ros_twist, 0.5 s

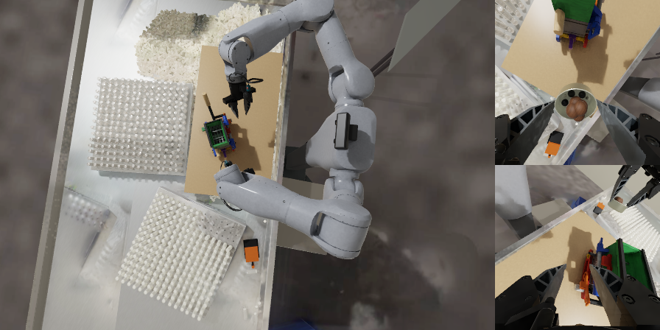R 386 -94 239, -15 66 -74, 76 55 34, 39. L 368 177 252, -2 -6 -100, -83 -55 4, 66. Camera 334 175 1167, 1 -7 -100, -99 -10 0

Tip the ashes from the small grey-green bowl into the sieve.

right_twist: {linear: {x: 0.116, y: -0.065, z: 0.032}, angular: {x: 0.66, y: 0.84, z: -0.90}}
right_gripper: {position: 0.039}
left_twist: {linear: {x: 0.130, y: -0.226, z: 0.105}, angular: {x: -0.33, y: -0.21, z: -0.16}}
left_gripper: {position: 0.025}
